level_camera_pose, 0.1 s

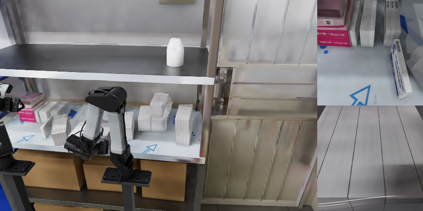R -294 744 974, 11 41 90, 99 -1 -12, 67. L -719 553 1027, 8 55 83, 100 -2 -9, 98. Camera 783, 0 47 88, 100 0 0
R426686493511541590599499488067 L320638507508555583600498491098

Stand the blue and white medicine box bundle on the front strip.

R426686494510542590599499489027
